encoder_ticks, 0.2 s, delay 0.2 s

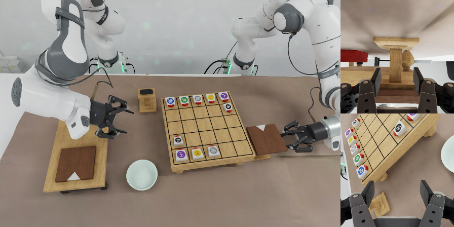R joints -2 24 5 -83 41 93 -58, 619 -193 223, -22 67 -71, 75 -35 -57, 71. L joints 1 33 23 -103 -73 86 -43, 608 425 67, 14 -92 -36, 99 16 -3, 51. Camera 1052 -54 873, -59 1 -81, 0 100 2
2024,2325,2106,1108,2513,3102,1383,71,2056,2424,2313,876,1219,3024,1559,51

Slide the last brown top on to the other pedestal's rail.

2062,2386,2087,1217,2345,3129,1258,70,2047,2424,2323,878,1227,3019,1555,51
